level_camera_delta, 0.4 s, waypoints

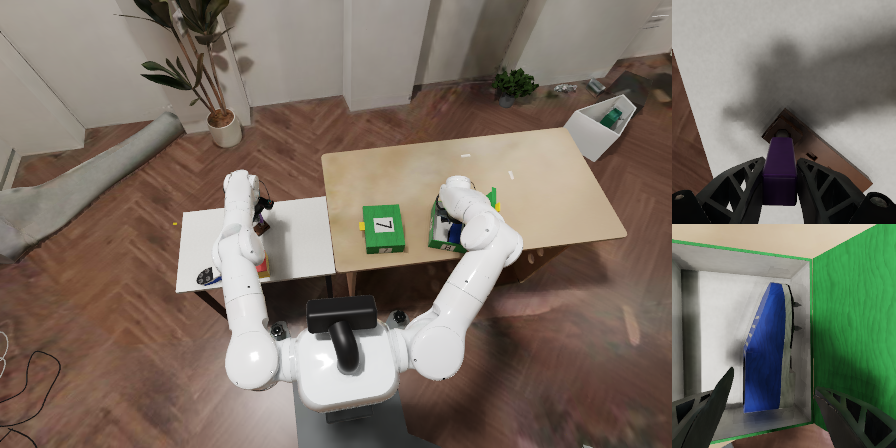R 441 1203 652, 29 95 11, 94 -27 -21, 60. L -335 1229 703, 0 100 9, -10 9 -99, 20. Camera 1316, -2 88 48, 100 2 0

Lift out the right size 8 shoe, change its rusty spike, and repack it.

R500500500500500500499 L500516498500500500519
